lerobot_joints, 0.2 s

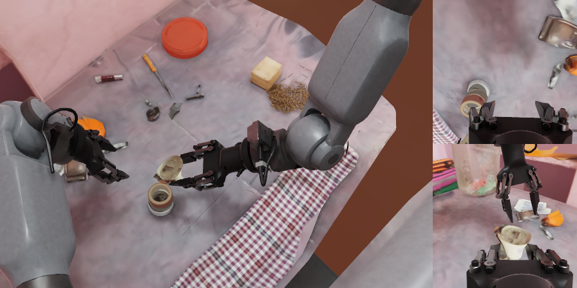R joints 25 57 -123 110 80 32 34, 435 -11 125, 59 61 -53, 72 -69 1, 44. L joints 14 -72 14 -58 -155 -5 -85, 542 54 102, -11 -39 -92, 96 -26 0, 72. Camera 116 171 968, 33 -31 -89, -69 -73 0
{"right_j1.pos": 24.9, "right_j2.pos": 56.6, "right_j3.pos": -122.5, "right_j4.pos": 110.3, "right_j5.pos": 80.5, "right_j6.pos": 32.2, "right_j7.pos": 34.4, "right_grip.pos": 50, "left_j1.pos": 13.7, "left_j2.pos": -71.8, "left_j3.pos": 14.0, "left_j4.pos": -57.6, "left_j5.pos": -154.8, "left_j6.pos": -4.9, "left_j7.pos": -85.5, "left_grip.pos": 80}

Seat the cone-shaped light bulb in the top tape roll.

{"right_j1.pos": 19.4, "right_j2.pos": 55.1, "right_j3.pos": -118.5, "right_j4.pos": 108.4, "right_j5.pos": 74.4, "right_j6.pos": 34.5, "right_j7.pos": 37.3, "right_grip.pos": 0, "left_j1.pos": 13.7, "left_j2.pos": -71.8, "left_j3.pos": 14.0, "left_j4.pos": -57.5, "left_j5.pos": -154.8, "left_j6.pos": -4.9, "left_j7.pos": -85.5, "left_grip.pos": 81}
